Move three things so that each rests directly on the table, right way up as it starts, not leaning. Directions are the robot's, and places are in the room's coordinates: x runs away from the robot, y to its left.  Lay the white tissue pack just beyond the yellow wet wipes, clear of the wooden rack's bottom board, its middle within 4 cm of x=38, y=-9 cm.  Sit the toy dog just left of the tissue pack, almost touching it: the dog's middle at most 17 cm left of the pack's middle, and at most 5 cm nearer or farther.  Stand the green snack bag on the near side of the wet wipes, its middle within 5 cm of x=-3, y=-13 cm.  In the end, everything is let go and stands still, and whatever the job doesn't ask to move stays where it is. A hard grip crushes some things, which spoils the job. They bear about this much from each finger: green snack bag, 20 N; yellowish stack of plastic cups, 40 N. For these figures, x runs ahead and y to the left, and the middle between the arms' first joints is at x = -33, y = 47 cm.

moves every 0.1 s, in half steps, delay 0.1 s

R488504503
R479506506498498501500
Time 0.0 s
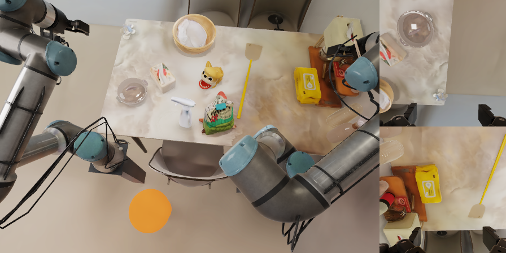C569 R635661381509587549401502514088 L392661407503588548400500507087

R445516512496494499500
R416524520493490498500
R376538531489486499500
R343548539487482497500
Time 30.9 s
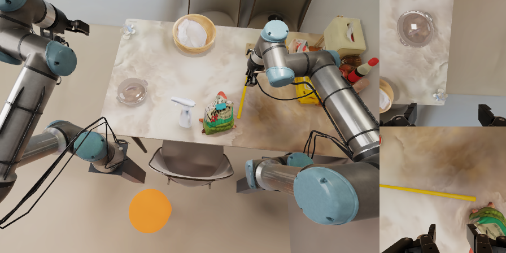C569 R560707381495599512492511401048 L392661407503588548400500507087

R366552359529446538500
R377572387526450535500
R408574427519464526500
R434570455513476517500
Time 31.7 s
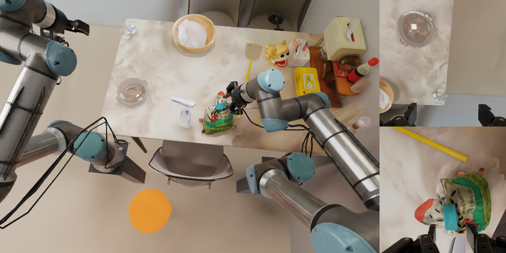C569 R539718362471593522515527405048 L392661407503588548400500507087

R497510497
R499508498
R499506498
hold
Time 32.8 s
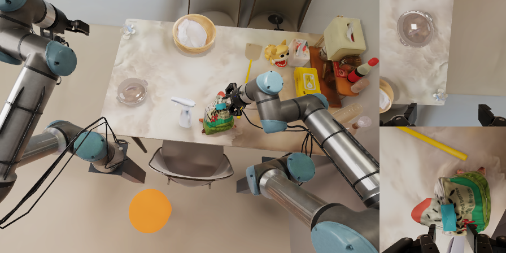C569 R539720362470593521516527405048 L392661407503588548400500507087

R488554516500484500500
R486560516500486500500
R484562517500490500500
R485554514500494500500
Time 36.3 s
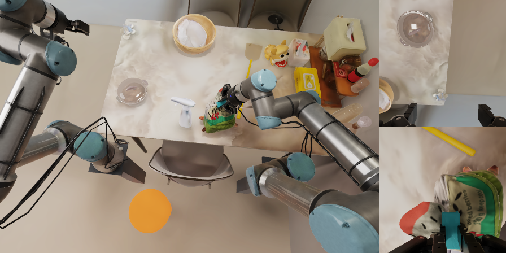C569 R535724365469593518523526406020 L392661407503588548400500507087

R499490502
R499494502
R499496502
R499496502
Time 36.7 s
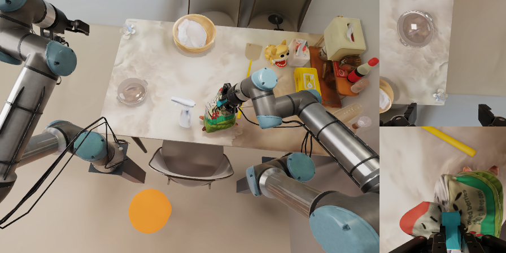C569 R535723365469593519523526406020 L392661407503588548400500507087

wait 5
R512498499
R524498498500504500500
R559492497500508500500
R587490494500514500500
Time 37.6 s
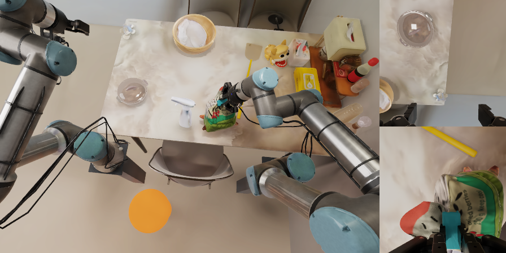C569 R537722365469593520522527406020 L392661407503588548400500507087

R630482493498520501500
R665478490498524501500
R691474489498528501500
R707472487498530501500
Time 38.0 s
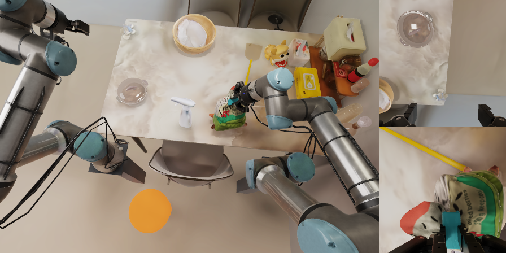C569 R554719365471593522514527405020 L392661407503588548400500507087

R716472487500532500500
R718472486500534500500
R720476488500534500500
R721478490500534500500
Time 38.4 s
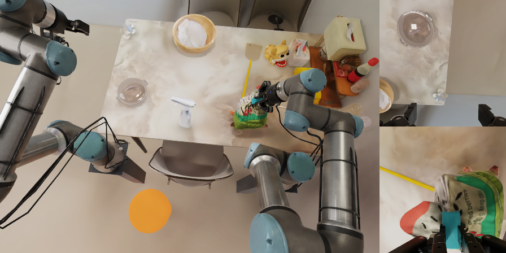C569 R577716364474593525503527404020 L392661407503588548400500507087

R721482492500534500500
R724486493500534500500
R725492497500534500500
R727496498500534500500
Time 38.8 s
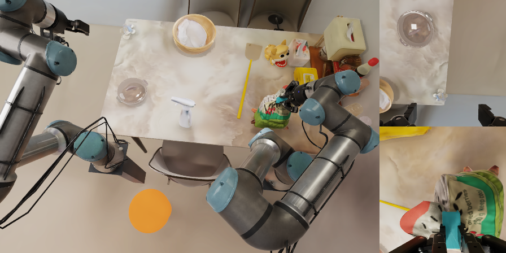C569 R607713364479593529488527404020 L392661407503588548400500507087

R728502500501534502500
R728504500501534502500
R720522504501528502500
R711540507500524500500
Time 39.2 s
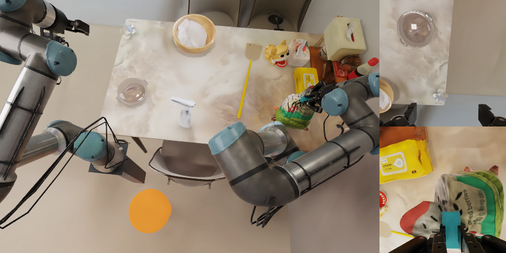C569 R631713364482593531476527407020 L392661407503588548400500507087

R678564509500516500500
R648584511500510500500
R599592507500506500500
R559594505
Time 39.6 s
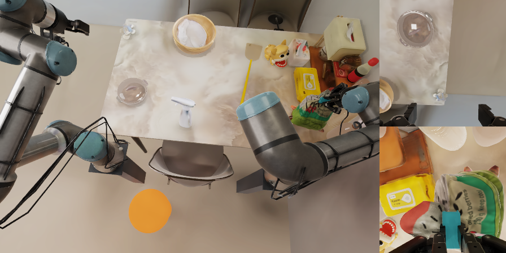C569 R656721366485593533468527409020 L392661407503588548400500507087

R529580501
R512564499
R504542499
R501526498
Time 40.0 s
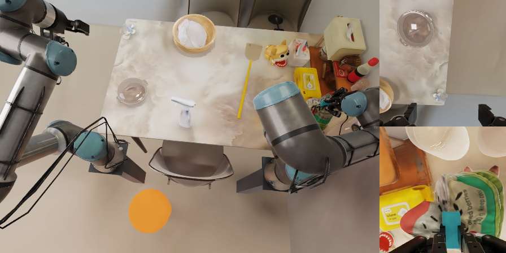C569 R659729366485593533468527409020 L392661407503588548400500507087

R499516498499500502528
R499510498499500502528
R498506499499500502528
R498504499500500500528
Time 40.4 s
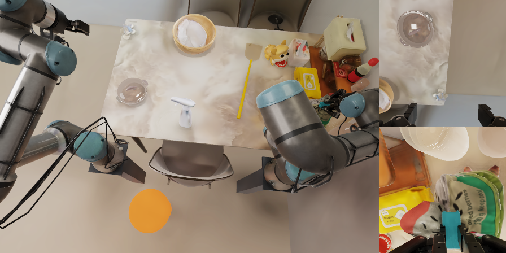C569 R660731366485593533467527409032 L392661407503588548400500507087

R498502499500500500516
hold
hold
hold
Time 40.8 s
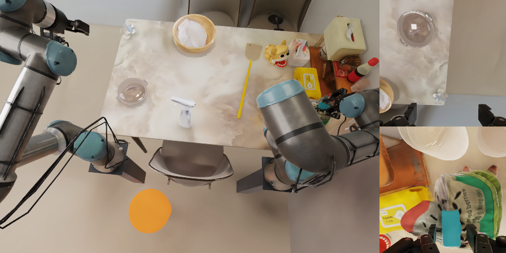C569 R659731366485593533467527409048 L392661407503588548400500507087

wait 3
R503490497
R504480493
R507450488500500500540
R510420485500500500540
R509396487500500500540
R506378490500500500540
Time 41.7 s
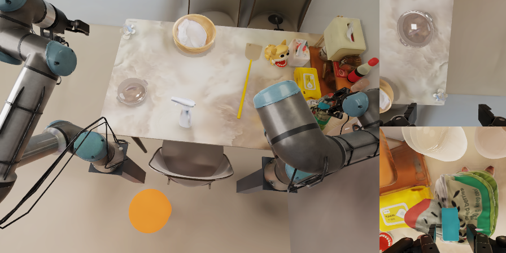C569 R660725364485593533467527409061 L392661407503588548400500507087

R505390495500500500527
R501408498500500500513
R502436499
R502460499
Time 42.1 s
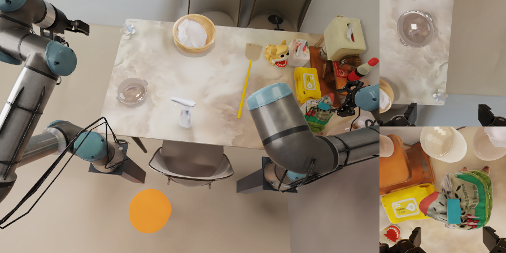C569 R660713364484593533467526409088 L392661407503588548400500507087

R502478499
R502488499
R502494499
R500496500
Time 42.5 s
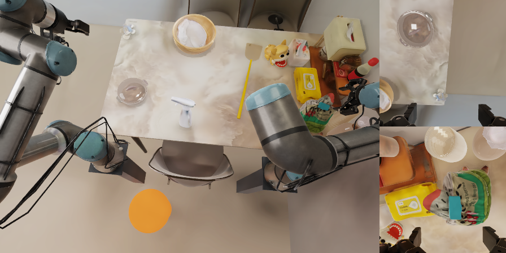C569 R660710364484593533467526409088 L392661407503588548400500507087

hold
hold
hold
hold
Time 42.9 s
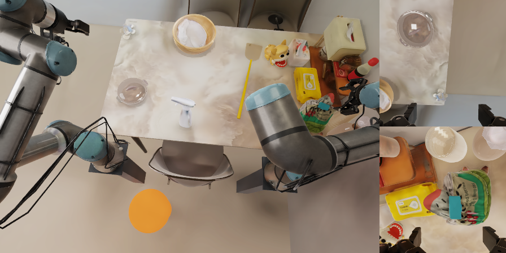C569 R660710364484593533467527409088 L392661407503588548400500507087

hold
hold
hold
hold
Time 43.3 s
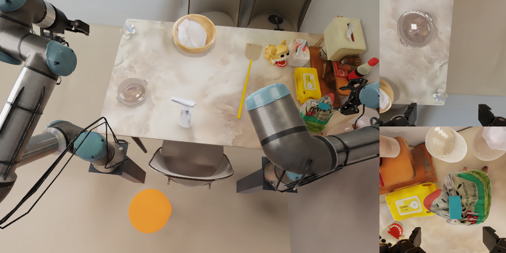C569 R660710364485593533467527409088 L392661407503588548400500507087

hold
hold
hold
hold
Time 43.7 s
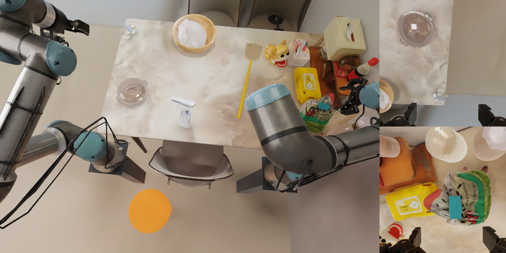C569 R660710364485593533467527409088 L392661407503588548400500507087

hold
hold
hold
hold
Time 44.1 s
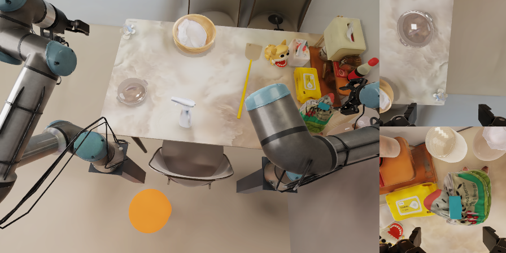C569 R660710364485593533467527409088 L392661407503588548400500507087

done
